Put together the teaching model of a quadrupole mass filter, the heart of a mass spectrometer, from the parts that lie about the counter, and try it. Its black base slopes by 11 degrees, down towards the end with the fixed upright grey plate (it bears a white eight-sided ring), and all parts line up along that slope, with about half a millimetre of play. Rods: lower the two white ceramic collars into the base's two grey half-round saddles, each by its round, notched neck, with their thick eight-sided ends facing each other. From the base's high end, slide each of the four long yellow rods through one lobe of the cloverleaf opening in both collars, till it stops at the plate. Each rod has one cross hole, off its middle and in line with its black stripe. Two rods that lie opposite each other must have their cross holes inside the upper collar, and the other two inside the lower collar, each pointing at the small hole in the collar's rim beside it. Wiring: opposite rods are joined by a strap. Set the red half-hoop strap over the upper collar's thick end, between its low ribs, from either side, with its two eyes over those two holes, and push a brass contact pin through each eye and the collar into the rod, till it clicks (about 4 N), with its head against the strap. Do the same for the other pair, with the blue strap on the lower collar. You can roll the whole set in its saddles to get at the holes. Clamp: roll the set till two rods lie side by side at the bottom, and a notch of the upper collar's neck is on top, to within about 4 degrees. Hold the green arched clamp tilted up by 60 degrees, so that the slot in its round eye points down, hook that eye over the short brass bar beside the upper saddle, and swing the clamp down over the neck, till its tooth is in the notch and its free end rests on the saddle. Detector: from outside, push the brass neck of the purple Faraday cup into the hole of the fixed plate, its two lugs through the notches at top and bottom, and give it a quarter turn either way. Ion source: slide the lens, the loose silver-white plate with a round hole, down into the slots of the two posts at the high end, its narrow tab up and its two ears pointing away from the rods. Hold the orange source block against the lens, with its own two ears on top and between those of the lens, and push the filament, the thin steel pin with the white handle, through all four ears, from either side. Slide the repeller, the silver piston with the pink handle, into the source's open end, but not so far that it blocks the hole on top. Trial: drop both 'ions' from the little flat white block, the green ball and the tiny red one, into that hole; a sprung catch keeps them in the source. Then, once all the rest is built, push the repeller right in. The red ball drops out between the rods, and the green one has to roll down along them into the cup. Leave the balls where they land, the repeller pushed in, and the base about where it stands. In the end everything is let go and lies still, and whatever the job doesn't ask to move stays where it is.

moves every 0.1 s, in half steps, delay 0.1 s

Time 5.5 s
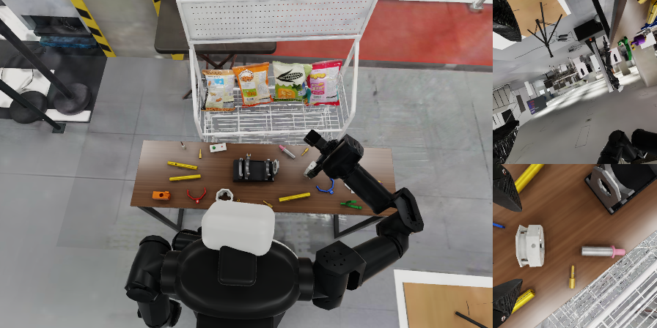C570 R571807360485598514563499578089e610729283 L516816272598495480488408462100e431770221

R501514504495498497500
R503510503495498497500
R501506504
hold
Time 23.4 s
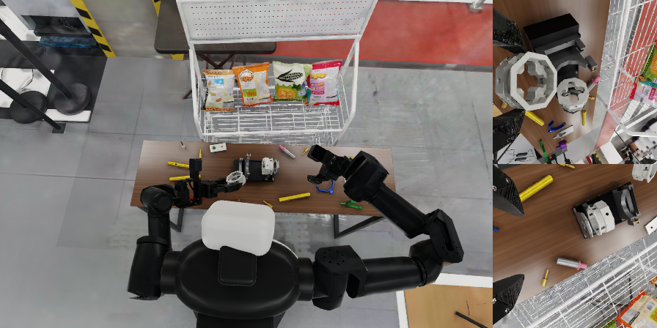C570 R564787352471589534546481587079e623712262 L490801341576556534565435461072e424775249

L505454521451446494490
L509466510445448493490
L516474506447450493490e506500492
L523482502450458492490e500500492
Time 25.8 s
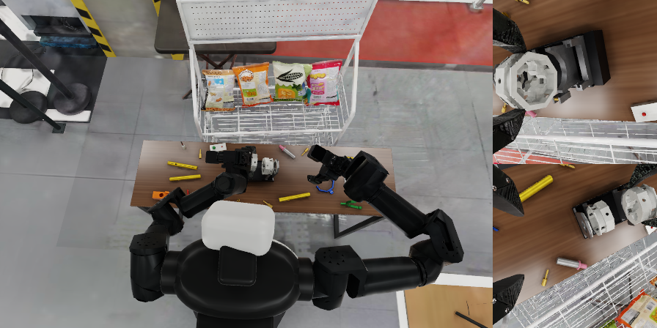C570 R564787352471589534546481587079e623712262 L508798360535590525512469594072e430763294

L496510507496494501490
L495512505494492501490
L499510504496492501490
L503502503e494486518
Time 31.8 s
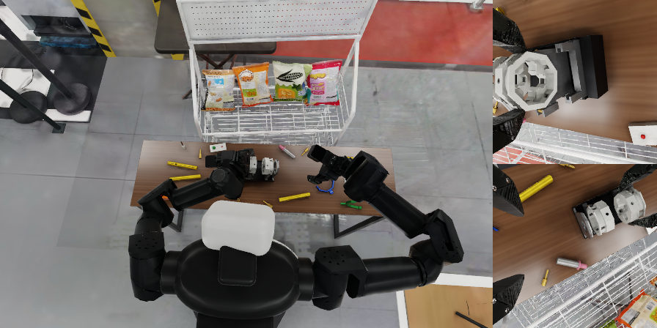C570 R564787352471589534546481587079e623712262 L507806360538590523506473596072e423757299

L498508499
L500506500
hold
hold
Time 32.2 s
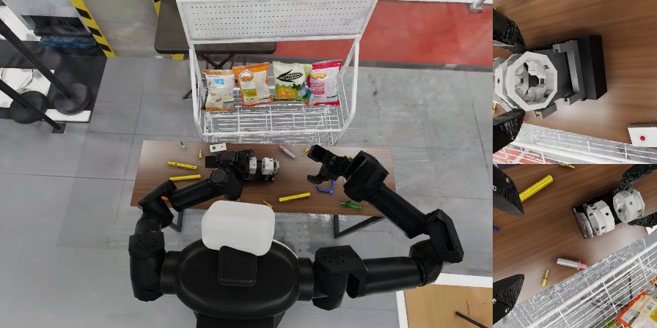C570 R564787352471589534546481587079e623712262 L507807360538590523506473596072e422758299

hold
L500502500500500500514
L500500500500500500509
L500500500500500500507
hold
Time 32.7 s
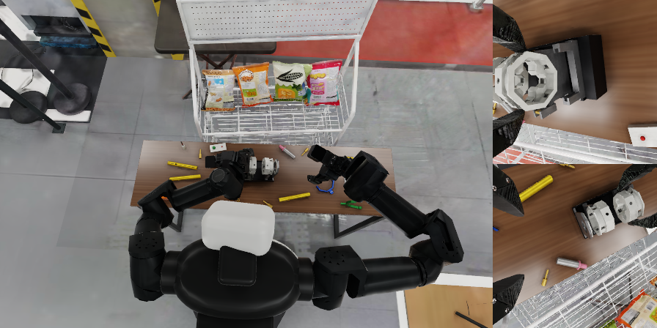C570 R564787352471589534546481587079e623712262 L507807360538590523506473596079e422758299

hold
hold
L487472491
L475442484
L460418489500504508500
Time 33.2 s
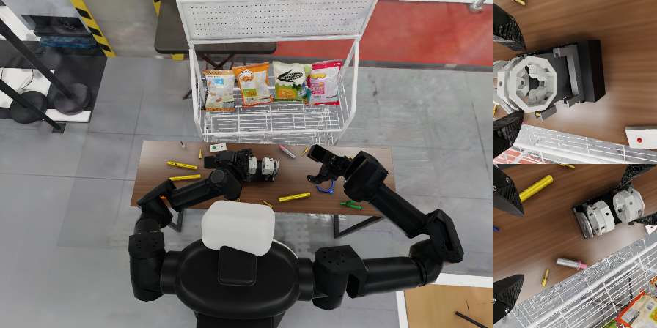C570 R564787352471589534546481587079e623712262 L505804359538590522505474596080e421756300

L450412490498506515500
L439432505501506518460
L431460511501506520460
L424478509498504523463e455422536
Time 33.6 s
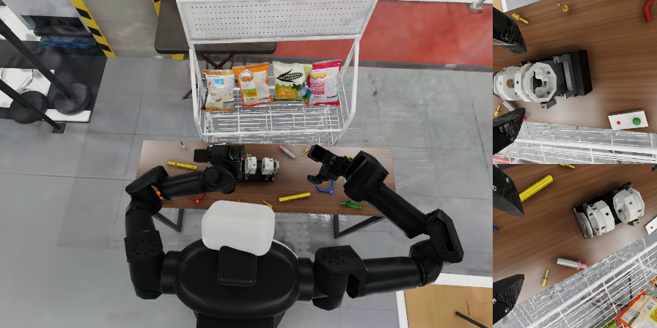C570 R564787352471589534546481587079e623712262 L494791357529594519511477597065e414744308

L454484507497504513481e470438528
L452488514500504515493
L436502510497502521500
L424508511496502526500
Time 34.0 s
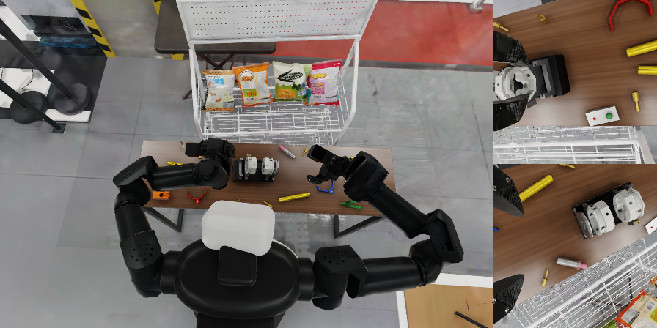C570 R564787352471589534546481587079e623712262 L483789357518597515516482597038e408733313

L425514513496502526500
L425520513496500526500e485444516
L429522512496500526500e490442517
L430520518498500525500
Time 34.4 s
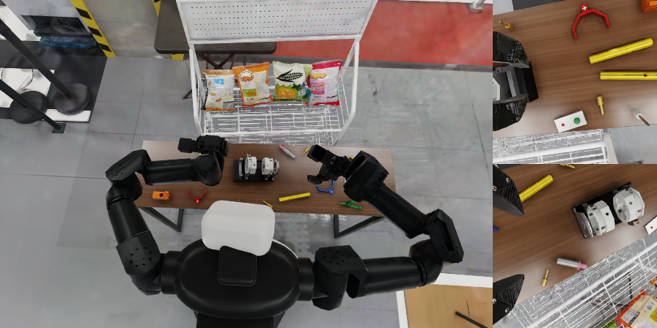C570 R564787352471589534546481587079e623712262 L467793359499599511520490597037e405724316

L430530518496498526500
L431538511496498526500
L460522506498500515500
L466530504497498513500e510488508
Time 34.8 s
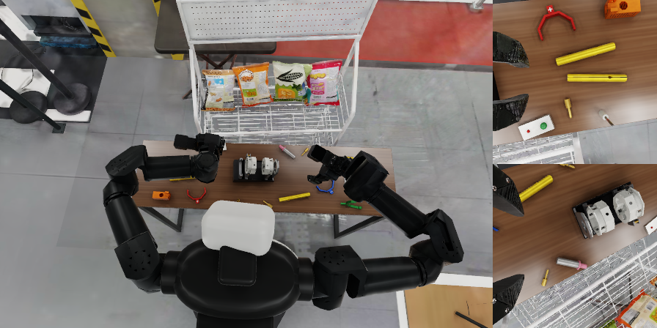C570 R564787352471589534546481587079e623712262 L456799362484598509521495598037e405720317

L459540508498498517500e515492509
L452542508499498519500
L467532506500498515500
L478530503500498508500
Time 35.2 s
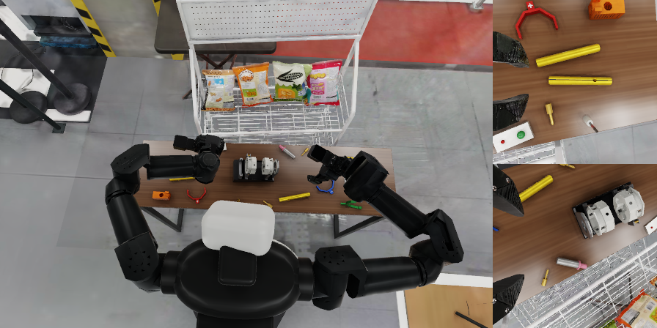C570 R564787352471589534546481587079e623712262 L448806363474596507519498598037e407720318

L486532502500500506500
L487530499
L492524500499500504500
L494518501
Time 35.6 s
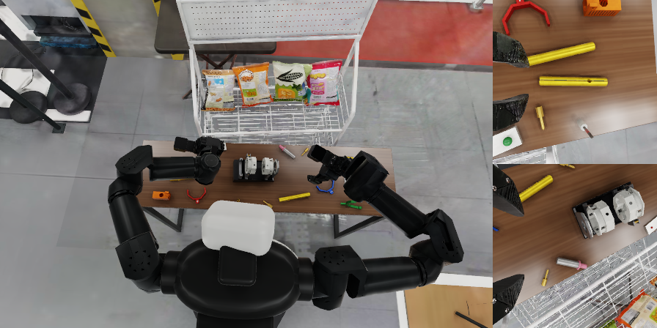C570 R564787352471589534546481587079e623712262 L445811363470595507519499598037e408722318

L496516501
L494514500499500502500
L494514500
L496514501501500504500
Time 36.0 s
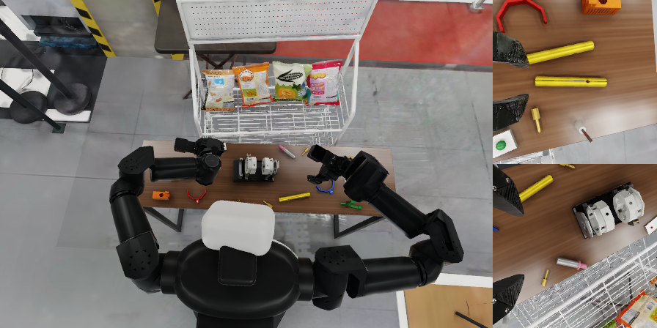C570 R564787352471589534546481587079e623712262 L444814364469595506519500598037e409723318

L498512499
L500506498
hold
hold
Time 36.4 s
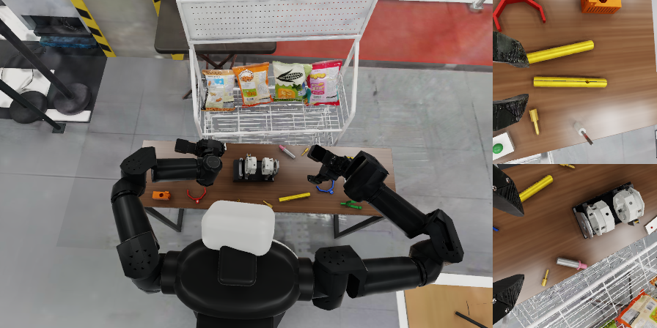C570 R564787352471589534546481587079e623712262 L443815364467594507519500598037e410725318

hold
L495518503
L489532505
L489532499
L493526498
L494522500
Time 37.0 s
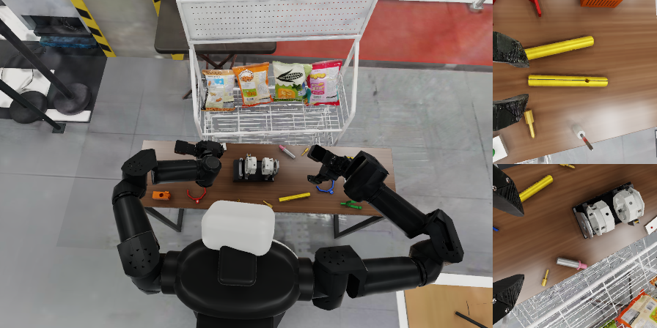C570 R564787352471589534546481587079e623712262 L442820364467594507519499598037e410727317

L494518500
L496514499
L496510501
L496510501
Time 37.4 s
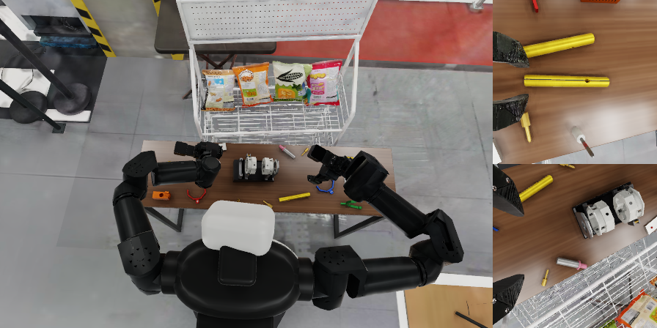C570 R564787352471589534546481587079e623712262 L441824365467594507519499598037e410729316

L496512501
L496514499
L498510499
L500504498500498498463
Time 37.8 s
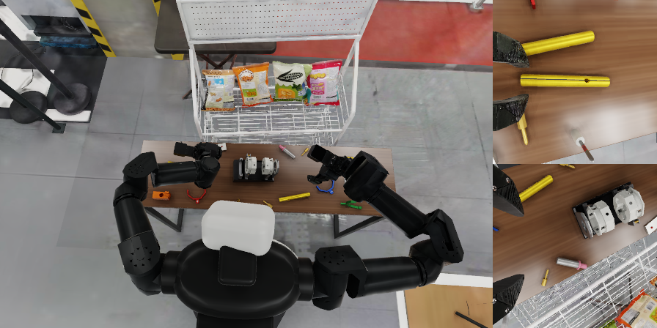C570 R564787352471589534546481587079e623712262 L440826365467594507519499598037e410730316

L502500500501500498463
L500500500500500500473
L501500498500500500484
L501500498500500500484
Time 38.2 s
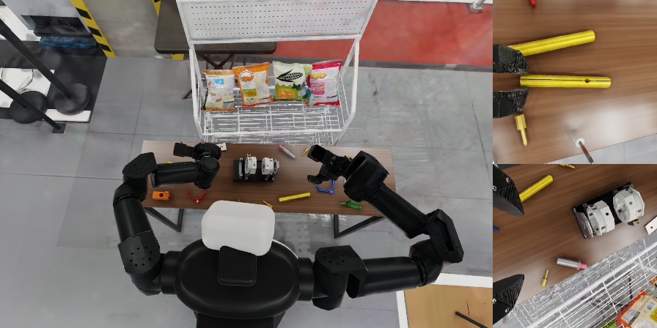C570 R564787352471589534546481587079e623712262 L440826365467594507518499598017e410731315

L502500500500500500484
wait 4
L501482496499508502490
L500462492499514502490
L498460490500526506490
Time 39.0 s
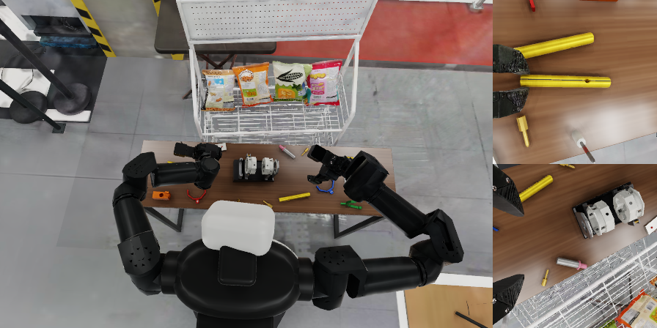C570 R564787352471589534546481587079e623712262 L440824364467594507521500598017e409729316

L493470487499534511490
L495478481497538511490
L494478485499536511490
L495478487499536511490
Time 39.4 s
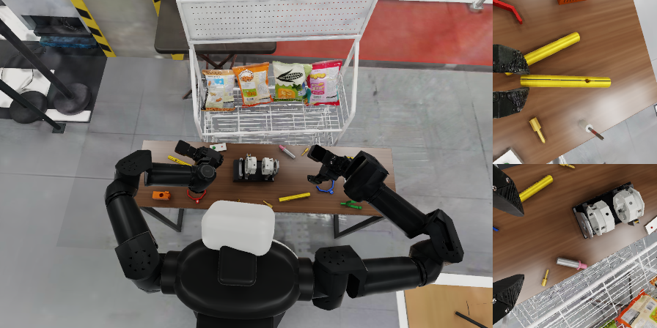C570 R564787352471589534546481587079e623712262 L440819361463592515544503590017e405722316

L497478486497538511490e490448509
L497478486497536511490e494444510
L498476490499538511490
L502480491499538511490
